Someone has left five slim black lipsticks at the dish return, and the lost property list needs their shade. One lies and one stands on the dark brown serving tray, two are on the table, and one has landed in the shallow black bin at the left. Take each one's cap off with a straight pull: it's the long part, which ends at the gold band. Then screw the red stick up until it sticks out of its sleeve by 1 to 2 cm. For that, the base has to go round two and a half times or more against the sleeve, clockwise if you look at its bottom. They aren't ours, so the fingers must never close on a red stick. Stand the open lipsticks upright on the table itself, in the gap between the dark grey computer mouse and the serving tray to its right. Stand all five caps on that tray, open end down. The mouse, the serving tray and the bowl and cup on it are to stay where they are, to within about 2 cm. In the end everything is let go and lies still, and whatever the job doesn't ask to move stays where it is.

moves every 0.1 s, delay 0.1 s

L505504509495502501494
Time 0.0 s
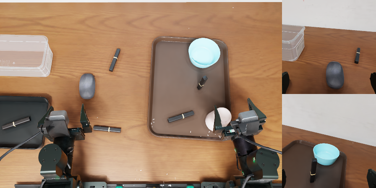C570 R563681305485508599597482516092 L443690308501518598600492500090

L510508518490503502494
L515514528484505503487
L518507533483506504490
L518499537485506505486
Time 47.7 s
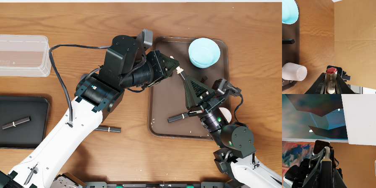C570 R529654315444469577475595519014 L524655323586535537539408495024

R498502498532518455490 L499502500500500500513
R498503498540522444490
R498503499544525438490 L500502499
R498503499546526436490 L500502499
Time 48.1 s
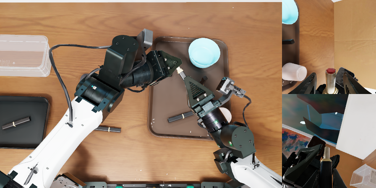C570 R528655314444469577520585548014 L524655323586534538539408495030

R498503499546526435490 L500502499
R499503499547526434490 L500502499
R498502498547526434490 L499502499
R497502498547526434490 L499503499
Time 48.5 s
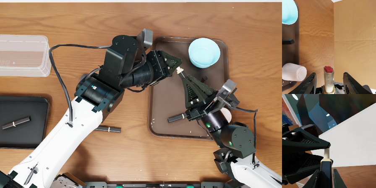C570 R527656314444470577572528563014 L524655323586534538539408495030

R498502498547526434490 L499503499
R498501498547526434490 L500503499
R498501498547526434490 L500502499
R498500497548526434490
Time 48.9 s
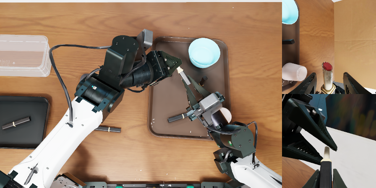C570 R527658315445471578576444533014 L524655323586534538539408495030

R499499497548526435490
R499499498548526435490
R499499498548526435490
R499499498548526435490
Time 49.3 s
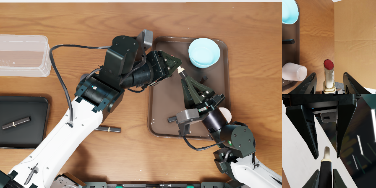C570 R528659316445471578535407490014 L524655323586535537539408495030

R499499497537520450490 L500500500500500500488
R499499497526513465490 L500500500500500500489
R499499497502499498490 L500500500500500500482
R499499497482488525490 L500500500500500500487
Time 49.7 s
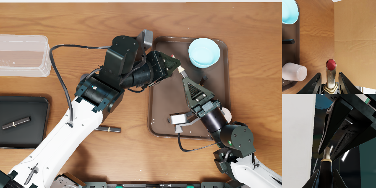C570 R528659316445470578497407463014 L524655323586535537539408495010

R499499497468480545490
R499499497460475556490
R499499497456473561490
R499499498454472564490
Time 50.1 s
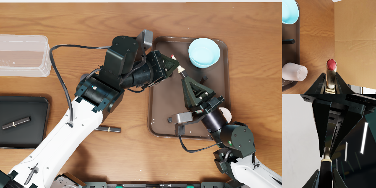C570 R528659316445470578541409495014 L524655323586535537539408495009

R499499498453471565490
R499500498453471565490
R498500497453470566490
R498500497452470566490
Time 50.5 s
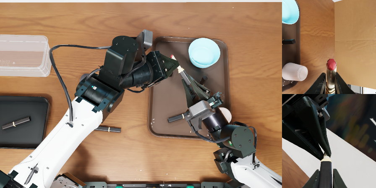C570 R527658315445471578581458541014 L524655323586535537539408495009

R498501498452470566490
R498501497452470566490
R497501497453470565490
R497501497453469565490
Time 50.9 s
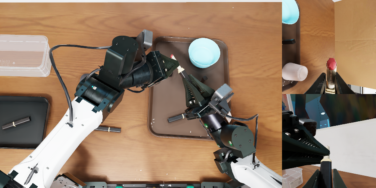C570 R527656315446470579571535562014 L524655323586535537539408495009

R497501497453469565490
R496501496453469565490
R496501496453469565490
R496501496453469565490
